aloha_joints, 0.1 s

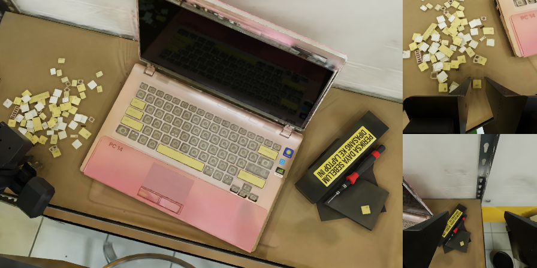R joints 0 71 73 -44 -1 0, 356 -311 263, 74 1 -67, 0 -100 -1, 85. L joints 23 70 28 -28 22 43, 240 340 26, 45 -22 -86, -42 -91 1, 20. Camera 127 -4 877, 27 7 -96, 25 -97 0
[0.397, 1.216, 0.496, -0.484, 0.385, 0.753, 0.23, -0.007, 1.243, 1.275, -0.767, -0.015, 0.004, 0.99]

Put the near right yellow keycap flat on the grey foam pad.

[0.396, 1.219, 0.489, -0.476, 0.384, 0.747, 0.23, -0.007, 1.243, 1.275, -0.767, -0.015, 0.004, 0.99]
